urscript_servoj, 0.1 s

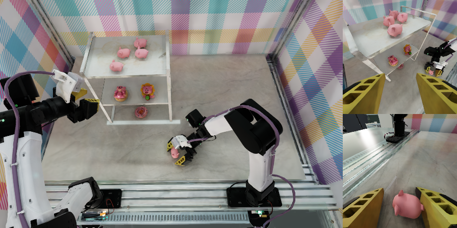R joints 36 115 48 -11 -64 -76, 167 1 18, -45 79 -42, 87 50 -1, 62. L joints 17 58 74 -63 46 37, 258 259 332, 67 -54 -51, -62 -78 1, 58. Camera -107 1 854, 50 1 -87, -1 -100 -1
servoj([0.6291, 2.0004, 0.8412, -0.1930, -1.1251, -1.3227]) # right
rq_move(86) # right
servoj([0.2992, 1.0074, 1.2918, -1.0928, 0.8001, 0.6422]) # left
rq_move(97) # left

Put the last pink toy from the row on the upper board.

servoj([0.6225, 1.9784, 0.8018, -0.0337, -1.0985, -1.1706]) # right
rq_move(84) # right
rq_move(94) # left
